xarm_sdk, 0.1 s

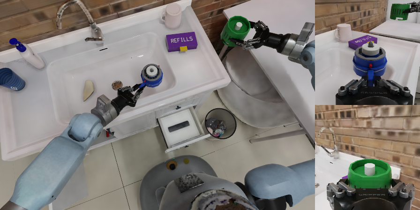R 567 -396 742, 77 58 -26, 60 -80 -1, 93. L 511 25 639, 45 -78 -43, -86 -50 0, 14. Camera 201 73 1339, 28 -10 -95, -34 -94 0
right.set_servo_cartesian([567.0, -396.3, 742.0, -178.5, -74.9, 35.1])
right.set_gripper_position(764)
left.set_servo_cartesian([511.2, 25.3, 639.4, 179.8, -64.5, -59.6])
left.set_gripper_position(114)

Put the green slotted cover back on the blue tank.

right.set_servo_cartesian([563.7, -368.3, 744.9, -178.1, -75.1, 37.7])
right.set_gripper_position(574)
left.set_servo_cartesian([511.1, 25.3, 639.1, 179.9, -64.6, -59.6])
left.set_gripper_position(0)
